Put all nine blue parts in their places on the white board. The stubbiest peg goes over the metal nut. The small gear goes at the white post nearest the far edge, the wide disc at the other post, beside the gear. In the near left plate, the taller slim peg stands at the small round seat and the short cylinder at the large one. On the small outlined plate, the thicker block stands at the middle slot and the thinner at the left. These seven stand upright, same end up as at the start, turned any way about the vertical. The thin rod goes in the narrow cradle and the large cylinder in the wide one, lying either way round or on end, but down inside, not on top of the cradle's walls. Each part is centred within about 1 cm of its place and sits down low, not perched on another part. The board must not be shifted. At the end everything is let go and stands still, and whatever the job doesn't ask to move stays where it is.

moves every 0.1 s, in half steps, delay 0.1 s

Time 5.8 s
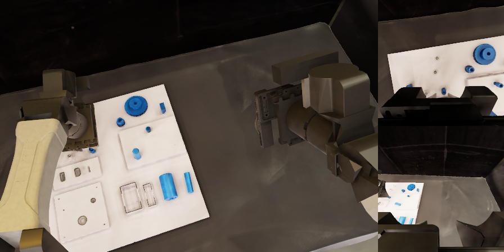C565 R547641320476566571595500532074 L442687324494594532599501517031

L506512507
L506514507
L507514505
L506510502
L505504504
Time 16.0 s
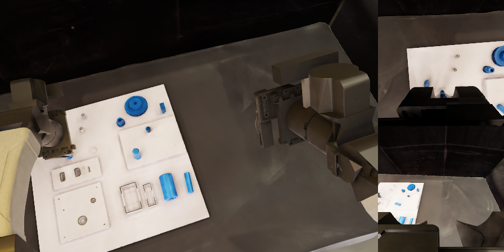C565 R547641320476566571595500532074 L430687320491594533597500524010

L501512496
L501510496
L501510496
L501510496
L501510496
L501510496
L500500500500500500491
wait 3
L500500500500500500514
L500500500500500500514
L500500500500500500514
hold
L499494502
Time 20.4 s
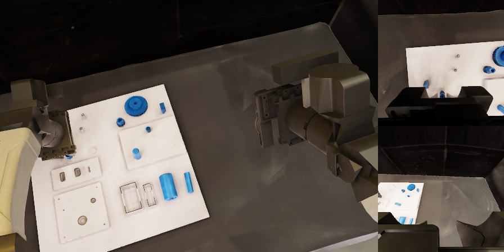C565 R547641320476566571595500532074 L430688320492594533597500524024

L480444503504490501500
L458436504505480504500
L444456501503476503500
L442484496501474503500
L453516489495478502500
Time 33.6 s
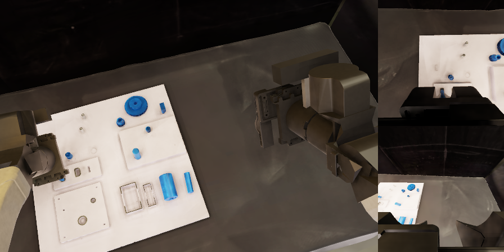C565 R547641320476566571595500532074 L427687307487591540595500530006

L497496501
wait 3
L498506499
L498512499498500499494
L499516497
L499522497496500499494
L500528496494500498494
L500530496492500497494
L500534496492500497494
L500538494491500497494
L500538494491500497494
L500538494491500497494
L500538494491500497494
L500538494491500497494
L502532494492500497494
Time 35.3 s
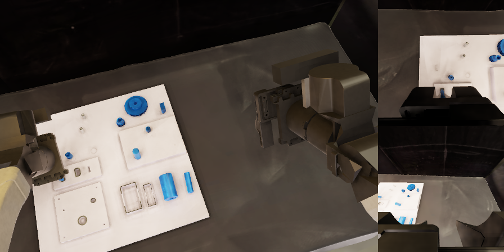C565 R547641320476566571595500532074 L427687307486590540595501531006

L500500500500500500494
hold
hold
hold
L499498502
L499494502502500501494
L499492502
L499494502
L499494502
L499494502
L499494502
L497494501
L499494502
L499494502
L499494502
L497494501
L499494502
L499494502
L499494502
L499494502
L499494502
L499494502
L499494502
L501494503
L500494500
L499494502
L499494502
L502496501
L499496502
L500496500
L500496500
L502496501
L500496500
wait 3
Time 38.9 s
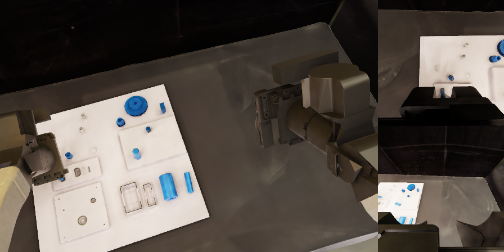C565 R547641320476566571595500532074 L427686307486590541595501531006

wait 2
L501508498
L501514498496500499494
L501518498
L501522496494500498494
L502528494492500497494
L502532494492500497494
L502534494491500497494
L503538492490500498494
L505538493491500497494
L503538492490500498494
L502538494490500498494
L502538494491500497494
L501538492490500498494
L500536494490500498494
L502532494492500497494
L500522494494500498494
L500512494
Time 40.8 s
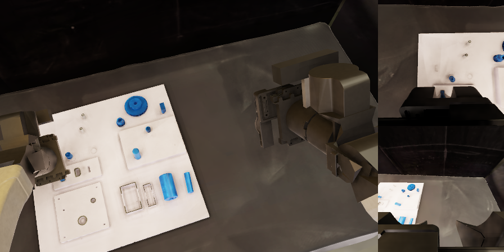C565 R547641320476566571595500532074 L427689307486591539595501531006

L502510494
L502510494
L502510494
L500500500500500500494
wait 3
L500500500500500500514
L500500500500500500514
L500500500500500500513
L499494502
L500496500
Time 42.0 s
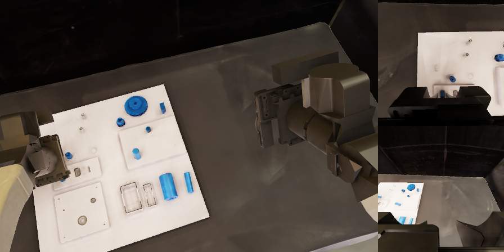C565 R547641320476566571595500532074 L427690307487591538595501531020

L498496499
L500496500
L500496500
L500496500
L498496499
L498496499
L498496499
L500496500
L500496500
L498496499
L498496499
L498496499
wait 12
L500478500
L500460500
L519432513506500500500
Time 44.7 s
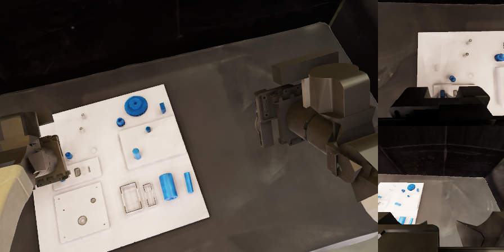C565 R547641320476566571595500532074 L427690306487592538595501531019

L532406533514502503500
L551404553522502504500
L569416562522502504500
L575438557519500501500
L574458555515498499506
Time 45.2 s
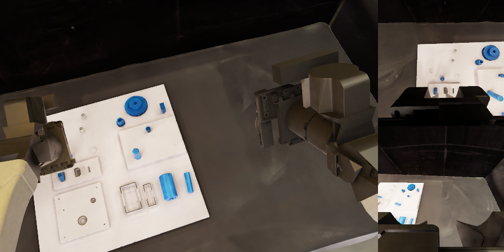C565 R547641320476566571595500532074 L434677312484588544596502529019

L572468554515496501506
L569476555513496500505
L571486561513496500500
L573500563511496500500
L572510559508496501500
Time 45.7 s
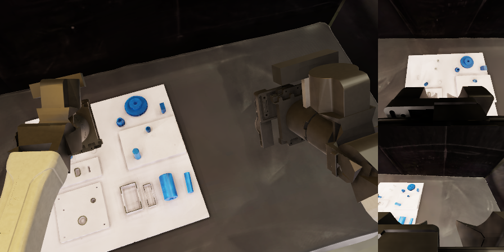C565 R547641320476566571595500532074 L449668321483582554596501528025

L574516559508496501500
L575514562510496502500
L573512563510496502500
L573514563513498500500
L575518562513498500500
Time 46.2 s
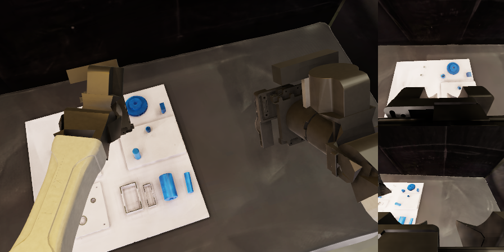C565 R547641320476566571595500532074 L463668331481578560596501528025

L572522559510498502500
L576526566513498500500
L576530564513498500500
L571534556512496502500
L551532542508496501500
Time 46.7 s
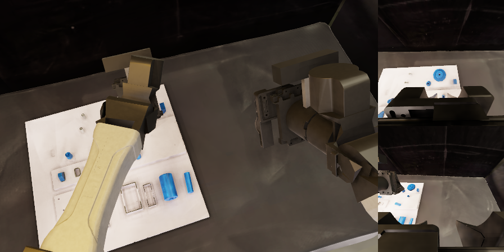C565 R547641320476566571595500532074 L477669341480573566596501528025

L540536536508496501500
L532538535508498501500
L533538538511498500500
L533538538511500500500
L533532531510500497500
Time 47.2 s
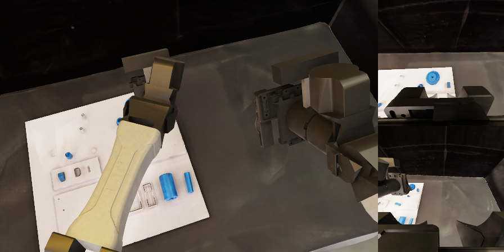C565 R547641320476566571595500532074 L483673346478570568596503529025

L528532527508500496500
L521534523505500498500
L516540521
L515548518
L514554514
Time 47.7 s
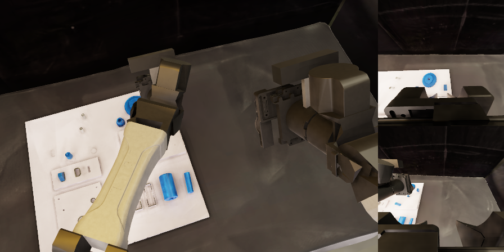C565 R547641320476566571595500532074 L485674348478567571596501529025

L515556512
L514554507
L514546509
L514542507
L514540507
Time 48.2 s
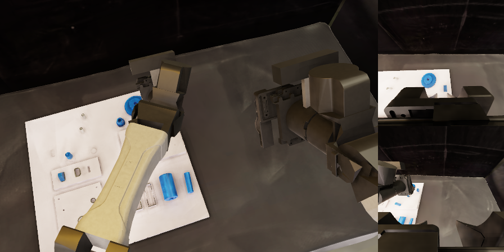C565 R547641320476566571595500532074 L486676348477566571596501529025

L514540507
L514540507
L513536505
L509524503
L507504505
